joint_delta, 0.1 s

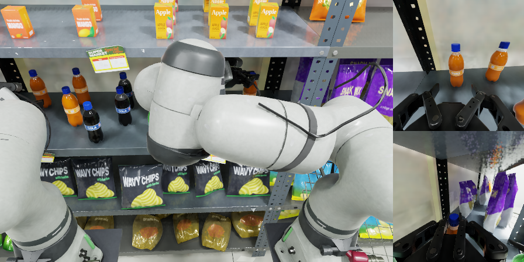R joints -88 -75 110 -121 -19 143 116, 615 -262 172, 46 -87 -17, -89 -46 0, 27. L joints -79 -84 121 -127 24 201 70, 608 603 69, 92 -10 -38, -11 -99 0, 88. Camera -328 13 690, 76 -5 -64, -5 -100 2

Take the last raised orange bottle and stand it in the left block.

R568511493446496512510474 L500500500500500500500501
